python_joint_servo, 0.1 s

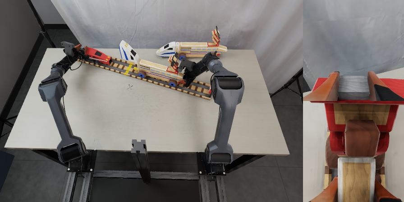R joints -7 125 -85 37 53 -93, 447 -191 56, 17 46 -87, 95 -33 1, 31. L joints 20 150 -110 67 -45 -50, 650 413 94, 93 -32 -18, -32 -95 -1, 34. Camera -192 -49 903, 50 3 -86, 3 -100 -2
right.servo_j([-0.119, 2.185, -1.488, 0.652, 0.918, -1.620])
right.gripper.move(0.031)
left.servo_j([0.353, 2.618, -1.913, 1.175, -0.783, -0.881])
left.gripper.move(0.034)

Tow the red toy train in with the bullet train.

right.servo_j([-0.035, 2.227, -1.575, 0.635, 0.903, -1.513])
right.gripper.move(0.017)
left.gripper.move(0.020)
